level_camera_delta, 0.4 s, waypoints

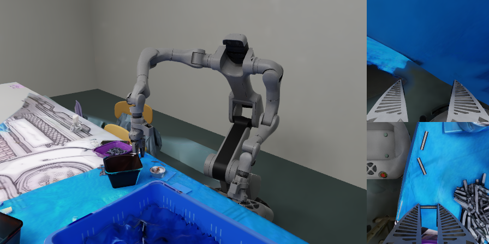R -249 811 1652, 0 100 0, -55 0 -84, 38. L 241 1065 1409, -30 87 -39, -83 -4 55, 119. Base. Camera 826, 0 34 94, 100 0 0

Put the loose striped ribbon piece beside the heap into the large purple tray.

R500500500500500500494 L500500500 B500500500
